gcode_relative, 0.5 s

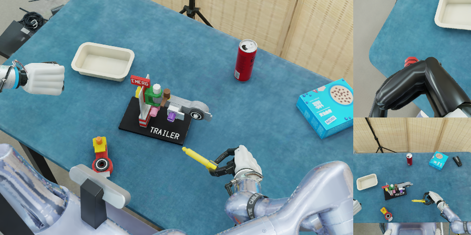R 346 -102 147, -17 90 -39, 95 4 -31, 21, tips -22 95 111, -42 111 137, -31 76 72, -48 78 65, -63 79 55. L 302 420 170, 17 50 -85, 57 -75 -33, 26, tips 9 94 114, 31 115 139, 28 79 84, 44 75 72, 59 76 62. Camera -125 -304 1135, 46 31 -83, 55 -83 0

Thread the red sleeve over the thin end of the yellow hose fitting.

T1 G91 G1 X-23.3 Y34.8 Z10.0 A0.9 B1.8 C0.9 S0.0
T2 G91 G1 X50.7 Y-36.7 Z42.3 A20.4 B-2.8 C-24.7 S0.0
